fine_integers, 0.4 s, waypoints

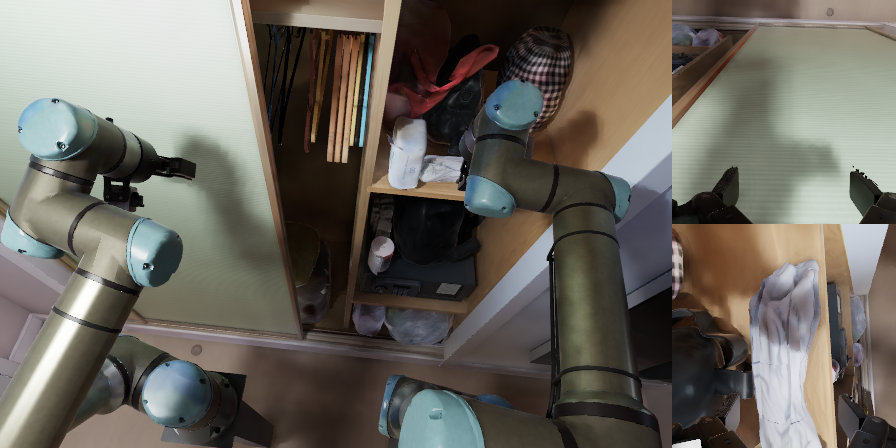R 507 -233 867, 39 -4 -92, -92 9 -39, 80. L 365 366 931, 48 0 -88, -2 100 0, 88. Camera -97 2 1578, 51 3 -86, 10 -99 2
50695,-23345,86748,-19122,21025,-4300,8042,36514,36604,93124,-264,26459,0,8758

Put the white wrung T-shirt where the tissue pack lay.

53164,-23976,81537,-19515,20578,-4227,8057,36515,36603,93128,-264,26458,-1,8760
